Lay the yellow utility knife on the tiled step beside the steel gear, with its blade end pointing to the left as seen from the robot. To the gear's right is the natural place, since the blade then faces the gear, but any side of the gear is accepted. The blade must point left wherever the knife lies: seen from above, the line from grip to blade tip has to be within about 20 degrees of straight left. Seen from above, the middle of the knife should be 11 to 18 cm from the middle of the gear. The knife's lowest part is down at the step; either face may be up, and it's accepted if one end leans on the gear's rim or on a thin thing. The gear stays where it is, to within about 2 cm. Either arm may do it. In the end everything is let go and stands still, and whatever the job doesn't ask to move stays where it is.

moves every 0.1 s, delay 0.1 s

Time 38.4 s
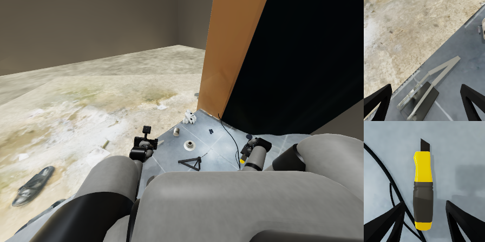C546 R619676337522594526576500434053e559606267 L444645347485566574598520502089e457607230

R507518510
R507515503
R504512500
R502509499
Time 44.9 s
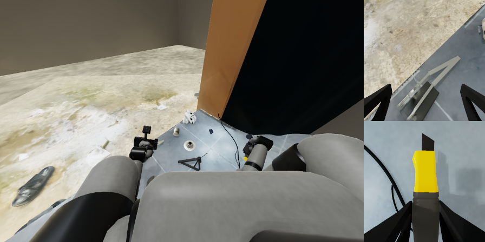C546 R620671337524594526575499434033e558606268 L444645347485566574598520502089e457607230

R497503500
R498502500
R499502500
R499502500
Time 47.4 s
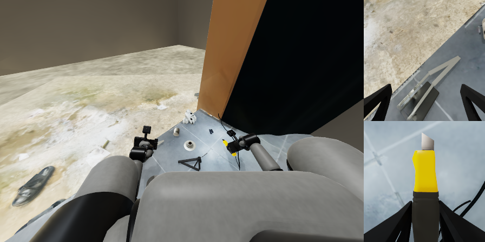C546 R588670348485594531593502537033e594598254 L444645347485566574598520502089e457607230

R483497514501480499490
R483495515502480499490
R484496514502480499490
R483497514502480499490
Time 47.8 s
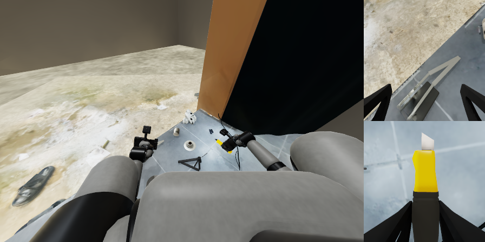C546 R579670351477594526579502562033e599593260 L444645347485566574598520502089e457607230

R483497514501480499490
R483495514501480499490
R483495515502480500490
R484496514502480500490
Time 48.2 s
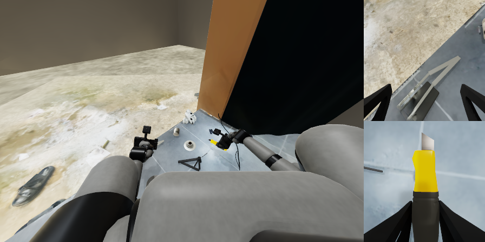C546 R570670354471594518558502582033e600588267 L444645347485566574598520502089e457607230

R485498512502480500490
R482500512502480500490
R482502512501480500490
R483505511501480501490
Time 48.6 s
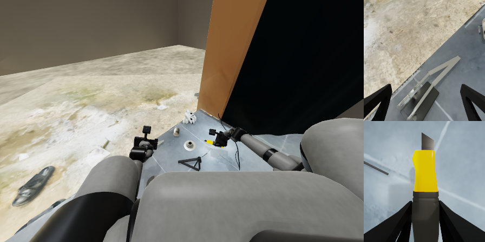C546 R564671357468594510532501595033e599585274 L444645347485566574598520502089e457607230

R484506511501480501490
R487511510501481500490
R487514508501483501490
R490509506501489501490
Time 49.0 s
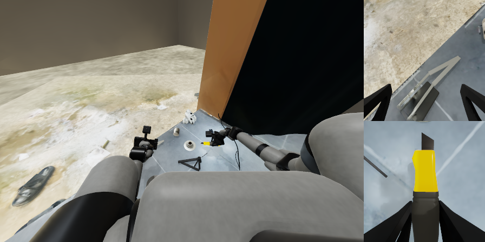C546 R560676359467594501506501600033e593584281 L444645347485566574598520502089e457607230

R494507505501496501490
R498506507
R500507506
R499507504
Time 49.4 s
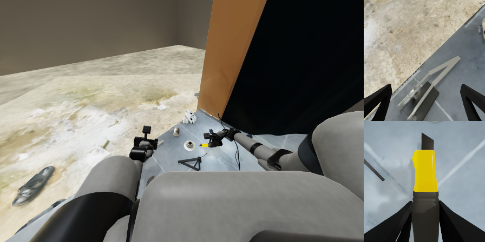C546 R558681359467594497499503600033e588585284 L444645347485566574598520502089e457607230

R498505506
R499505506
R499505506
R499504507
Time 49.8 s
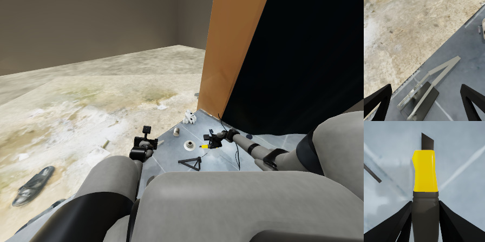C546 R558684358466594497499503600033e586586285 L444645347485566574598520502089e457607230

R499501507
R499500504
R500499504
R500499504
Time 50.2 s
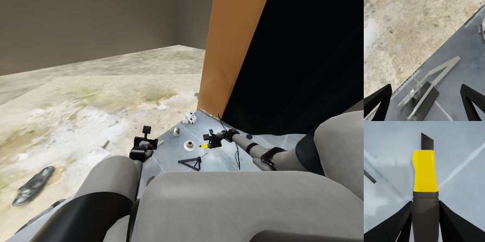C546 R558684360466594498499502600033e585586286 L444645347485566574598520502089e457607230

R500499504
R500499504
R500500503
R500500502
hold
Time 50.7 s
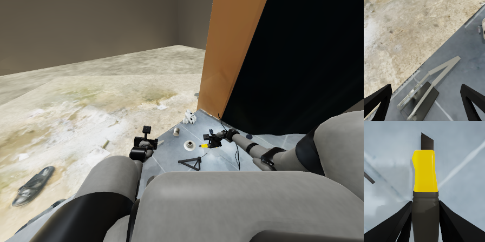C546 R557684360466594499499501600033e585586286 L444645347485566574598520502089e457607230

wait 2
R500501501500500500524
R500501500500500500524
R500501500500500500522
hold
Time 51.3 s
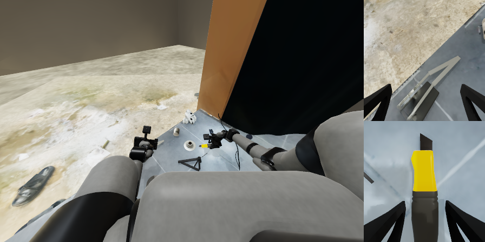C546 R558684360466594499499501600053e585586286 L444645347485566574598520502089e457607230

hold
R500502500
R500502499
R500491500
R500480500
R507464499500500500511
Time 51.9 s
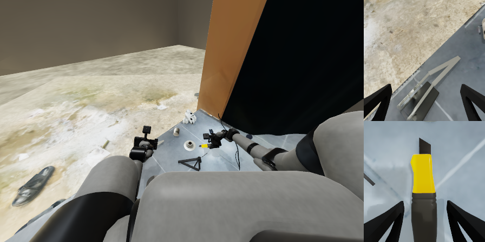C546 R556681361465594500499500600055e587585285 L444645347485566574598520502089e457607230

R516456497499500499511
R521459496499500498507
R520467495
R511483496
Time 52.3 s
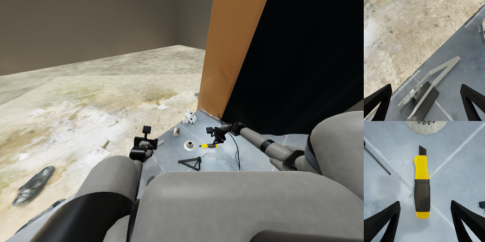C546 R560664362465594501499499600066e598580280 L444645347485566574598520502089e457607230

R505496498
R500502497
R499503496
R499503496
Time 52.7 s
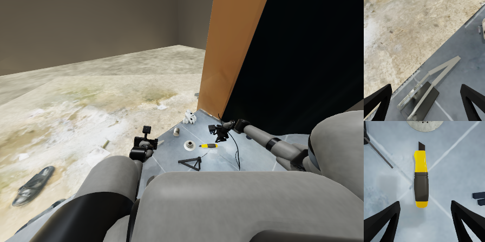C546 R563660362466594502499498600066e601577280 L444645347485566574598520502089e457607230

R500503496
R500503497
R500502498
R499502499
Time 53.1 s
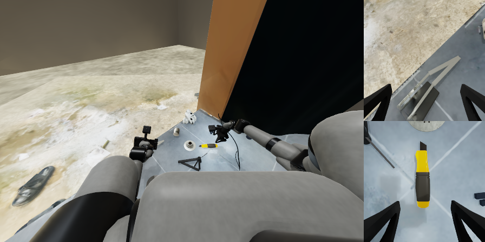C546 R563660362466594501499499600066e601577280 L444645347485566574598520502089e457607230

R499502499
hold
hold
hold
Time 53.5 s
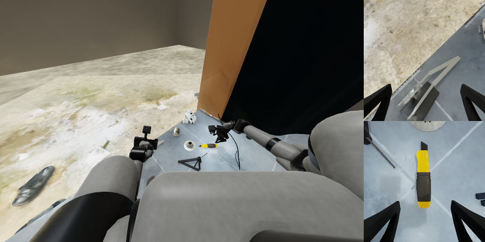C546 R563661361466594500499499600066e601577280 L444645347485566574598520502089e457607230

hold
hold
hold
hold
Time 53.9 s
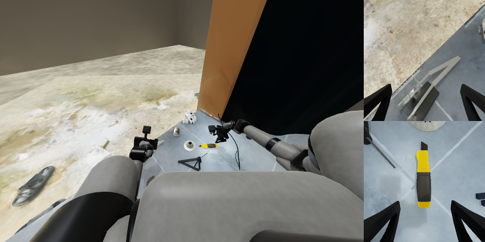C546 R563661361466594500499499600066e601577280 L444645347485566574598520502089e457607230

hold
hold
hold
hold
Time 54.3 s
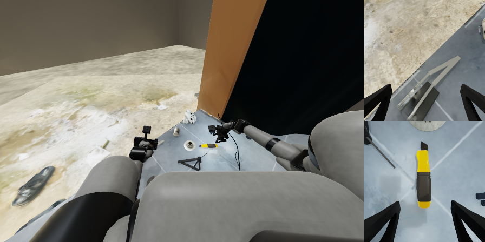C546 R563661361466594500499499600066e601577280 L444645347485566574598520502089e457607230

done
